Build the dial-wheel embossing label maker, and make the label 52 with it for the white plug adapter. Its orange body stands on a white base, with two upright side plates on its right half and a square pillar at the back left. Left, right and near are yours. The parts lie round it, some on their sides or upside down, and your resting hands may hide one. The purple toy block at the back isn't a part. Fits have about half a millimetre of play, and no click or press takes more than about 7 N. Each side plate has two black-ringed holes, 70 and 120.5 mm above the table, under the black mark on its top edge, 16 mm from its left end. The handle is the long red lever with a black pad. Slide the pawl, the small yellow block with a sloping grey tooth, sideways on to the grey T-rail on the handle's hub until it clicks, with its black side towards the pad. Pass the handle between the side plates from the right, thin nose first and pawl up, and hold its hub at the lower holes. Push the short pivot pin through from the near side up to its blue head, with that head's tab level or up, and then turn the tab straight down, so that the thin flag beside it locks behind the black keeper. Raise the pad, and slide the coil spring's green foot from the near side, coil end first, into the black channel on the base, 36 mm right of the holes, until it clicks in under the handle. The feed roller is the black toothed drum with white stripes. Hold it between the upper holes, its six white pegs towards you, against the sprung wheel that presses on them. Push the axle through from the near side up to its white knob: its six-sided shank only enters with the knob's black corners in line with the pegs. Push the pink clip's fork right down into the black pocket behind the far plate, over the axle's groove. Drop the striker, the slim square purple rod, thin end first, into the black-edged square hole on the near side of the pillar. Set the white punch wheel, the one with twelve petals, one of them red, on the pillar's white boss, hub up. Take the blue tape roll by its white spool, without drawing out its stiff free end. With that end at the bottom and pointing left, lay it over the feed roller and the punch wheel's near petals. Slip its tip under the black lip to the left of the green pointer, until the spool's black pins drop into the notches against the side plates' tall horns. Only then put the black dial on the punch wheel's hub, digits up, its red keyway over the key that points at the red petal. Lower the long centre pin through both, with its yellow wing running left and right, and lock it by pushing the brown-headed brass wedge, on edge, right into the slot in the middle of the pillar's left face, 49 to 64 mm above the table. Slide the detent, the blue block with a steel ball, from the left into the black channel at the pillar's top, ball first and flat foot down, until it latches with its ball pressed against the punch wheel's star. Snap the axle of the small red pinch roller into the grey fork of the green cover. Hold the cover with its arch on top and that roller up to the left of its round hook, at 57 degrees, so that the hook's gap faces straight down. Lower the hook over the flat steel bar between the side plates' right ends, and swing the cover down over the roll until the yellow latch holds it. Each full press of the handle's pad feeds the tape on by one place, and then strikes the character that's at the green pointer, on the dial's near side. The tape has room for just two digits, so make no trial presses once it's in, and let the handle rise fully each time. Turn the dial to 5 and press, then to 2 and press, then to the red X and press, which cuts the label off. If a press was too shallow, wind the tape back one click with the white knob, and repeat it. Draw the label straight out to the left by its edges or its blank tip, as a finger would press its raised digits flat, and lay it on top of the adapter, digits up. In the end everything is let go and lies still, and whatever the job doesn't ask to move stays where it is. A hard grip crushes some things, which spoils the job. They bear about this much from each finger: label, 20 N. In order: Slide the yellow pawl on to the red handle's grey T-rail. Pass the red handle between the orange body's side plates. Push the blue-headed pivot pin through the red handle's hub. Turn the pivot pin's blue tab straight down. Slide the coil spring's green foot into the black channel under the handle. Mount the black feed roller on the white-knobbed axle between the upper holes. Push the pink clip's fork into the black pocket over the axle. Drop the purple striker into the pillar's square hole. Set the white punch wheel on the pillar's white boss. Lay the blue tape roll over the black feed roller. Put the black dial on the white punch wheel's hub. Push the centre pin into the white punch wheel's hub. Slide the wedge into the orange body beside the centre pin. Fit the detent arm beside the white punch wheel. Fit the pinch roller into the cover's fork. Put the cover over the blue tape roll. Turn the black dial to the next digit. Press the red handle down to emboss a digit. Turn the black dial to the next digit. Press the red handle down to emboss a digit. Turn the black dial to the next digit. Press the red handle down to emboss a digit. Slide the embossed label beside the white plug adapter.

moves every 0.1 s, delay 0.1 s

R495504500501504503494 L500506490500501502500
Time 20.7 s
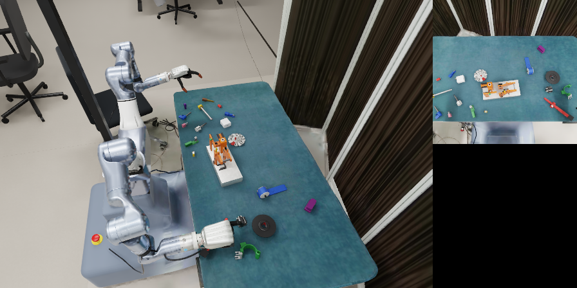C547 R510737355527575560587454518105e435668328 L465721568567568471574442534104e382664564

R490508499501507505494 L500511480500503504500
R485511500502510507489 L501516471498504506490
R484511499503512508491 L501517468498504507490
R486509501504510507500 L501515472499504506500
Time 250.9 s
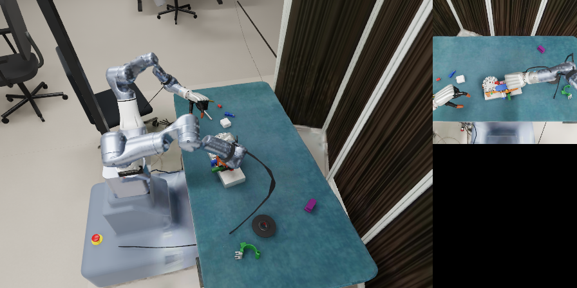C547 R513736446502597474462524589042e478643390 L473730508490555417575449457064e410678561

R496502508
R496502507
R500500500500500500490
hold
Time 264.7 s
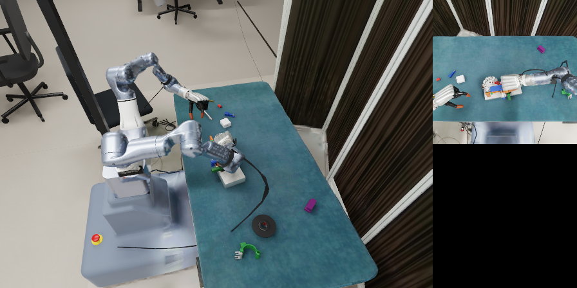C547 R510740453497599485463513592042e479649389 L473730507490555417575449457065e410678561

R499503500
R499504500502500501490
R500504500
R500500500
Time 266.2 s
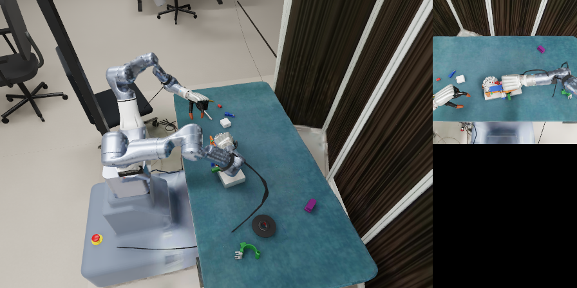C547 R510741453497599488463510592051e479651388 L473730507490555417575449457065e410678561

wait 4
R500487501
R500474500
R507470495500505500500
R512474488500509500500
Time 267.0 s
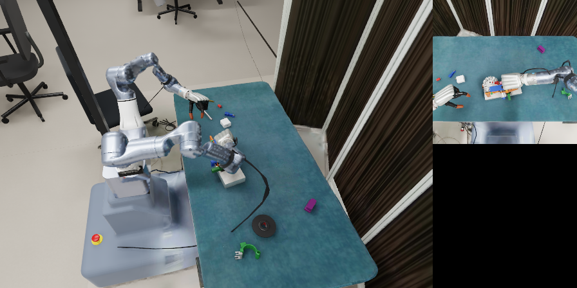C547 R510733452495599489465508593051e478646386 L473730507490555417575449457066e410678561

R518487481500515500500
R520497477500518500500
R520502474499519501500
R520501475500519501500
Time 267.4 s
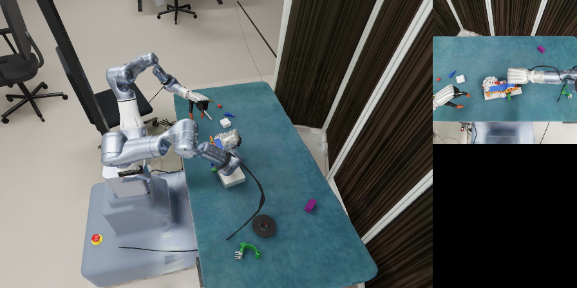C547 R517730445493599491484508598052e476640381 L473730507490555417575449457066e410678561

R521502475500520501500
R520504474500520501500
R519506474500519500500
R519508473500519501500
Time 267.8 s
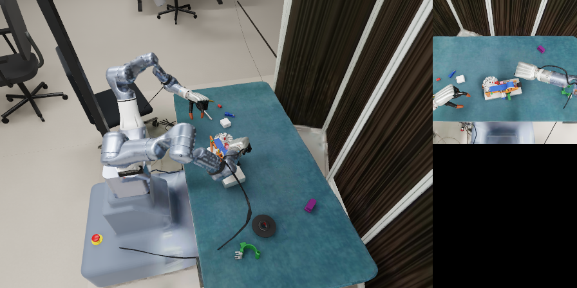C547 R526731435491599493512508599052e475638374 L473730507490555417575449457066e410678561

R518511472500519501500
R518513471500519499500
R509510482500512500500
R508512483501512501496
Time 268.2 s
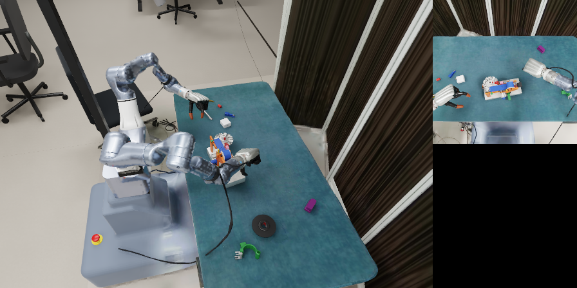C547 R534735424491599496536507593052e473640367 L473730507490555417575449457066e410678561

R513514479501514499500
R508515481500512501500
R507515482500512501500
R512517479500514499500
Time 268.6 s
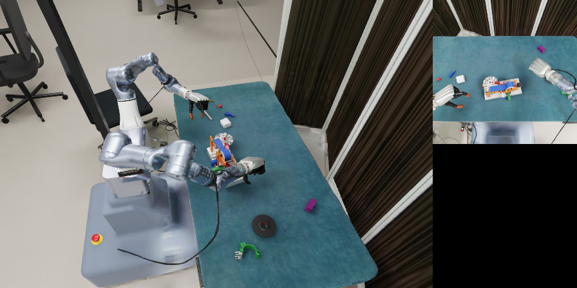C547 R539740416493600497554506584052e473645364 L473730507490555417575449457066e410678561

R508516481501512500500
R509516481501512500500
R513518476500514499500
R510516479500512500500
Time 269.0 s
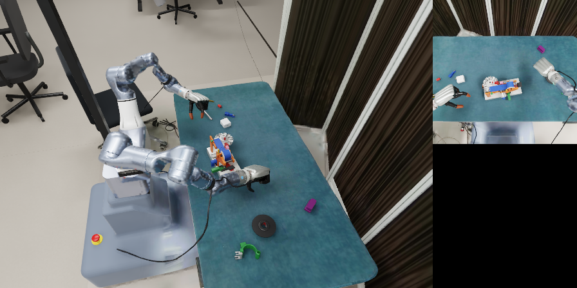C547 R543745408494600499567505574052e474649363 L473730507490555417575449457066e410678561

R510516480500512499500
R514517476499514498500
R509516480499511499500
R510516481500511499500
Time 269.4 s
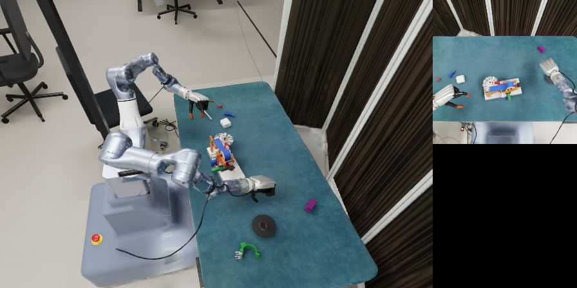C547 R548751399495600500580504560052e476655366 L473730507490555417575449457066e410678561

R514518476500514499500
R511516479499512499500
R510515480499512499500
R513517478499513498500
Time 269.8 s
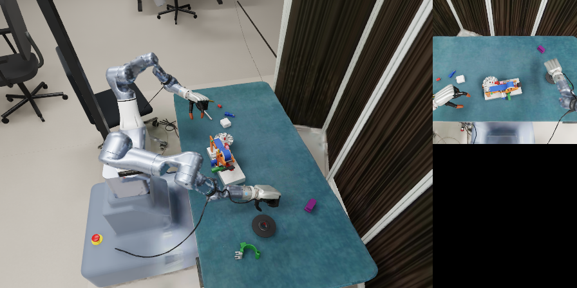C547 R554758389497600500590503543052e477663369 L473730507490555417575449457066e410678561

R512514482499511498500
R508514487500508499500
R507514488500507499500
R506514488500506500500
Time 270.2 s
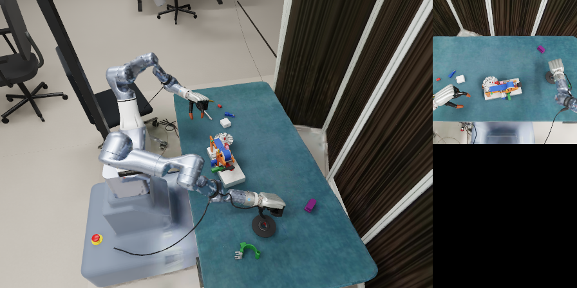C547 R558763383499600500595500531052e477669372 L473730507490555417575449457066e410678561

R504512491499505500500
R502508494499504500500
R501508499
R501507500
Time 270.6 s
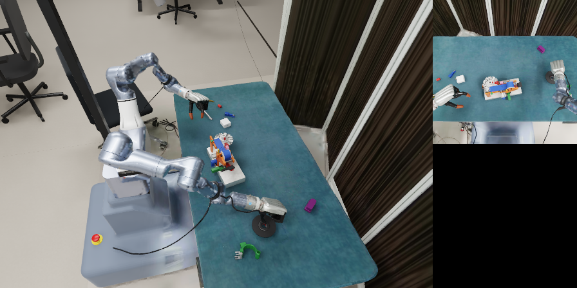C547 R559767380500600500597500524052e477675374 L473730507490555417575449457066e410678561

R500508500
R499509499
R499509499
R499508500
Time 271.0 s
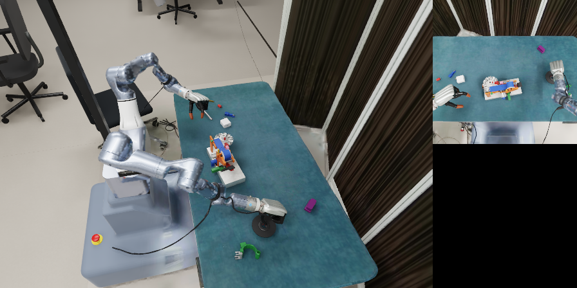C547 R560770380500600500597500524052e476678375 L473730507490555417575449457066e410678561

R499505500
R500502500
hold
hold
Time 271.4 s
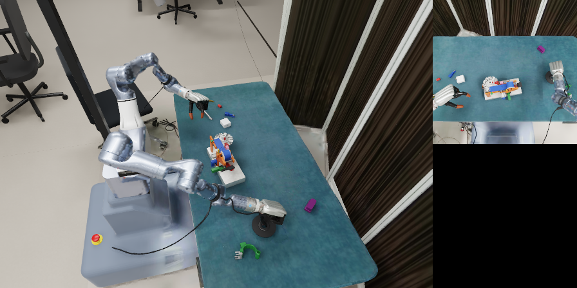C547 R560771380500600500597500524052e476679375 L473730507490555417575449457066e410678561

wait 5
R499503500
R498506499
R498505499
R499504499
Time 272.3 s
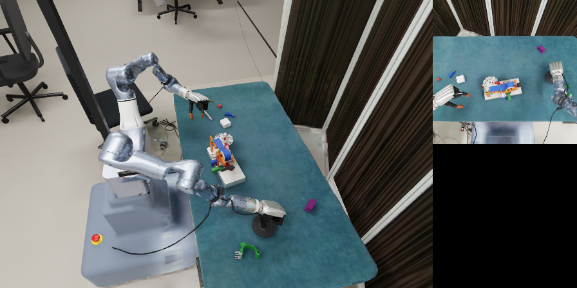C547 R559773380499600500597501525051e475680375 L473730507490555417575449457066e410678561

R500505499
R499506499
R499506499
R500505499
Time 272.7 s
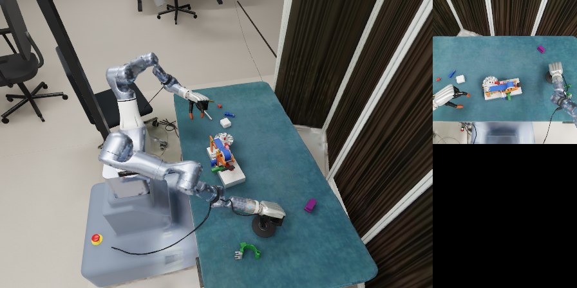C547 R559774380500600500597500525051e475682376 L473730507490555417575449457066e410678561

R500505499
R500504500
R500503500
hold
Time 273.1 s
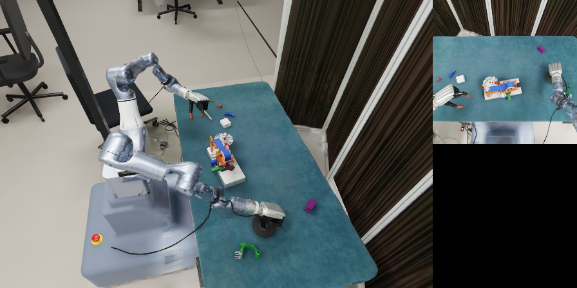C547 R559776380500600500597501525051e474684376 L473730507490555417575449457066e410678561

hold
hold
hold
R499500499500500500460
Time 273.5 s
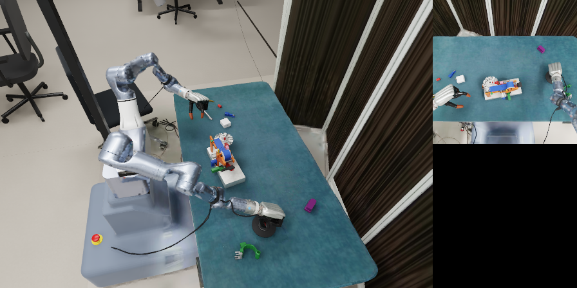C547 R559776380500600500597501525051e474684376 L473730507490555417575449457066e410678561

R499500499500500500460
R500500499500500500463
R500500499500500500463
R500500500500500500464
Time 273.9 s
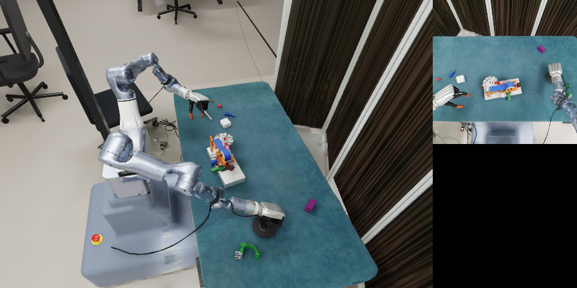C547 R559776380499600500597501525041e474684376 L473730507490555417575449457066e410678561

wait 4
R500491500
R500482500
R503476501
R503475501
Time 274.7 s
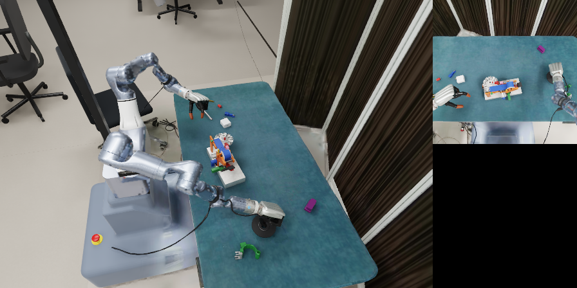C547 R558772379499600499597501525041e476679375 L473730507490555417575449457066e410678561

R502485502
R502493502
R501498502
R501498502
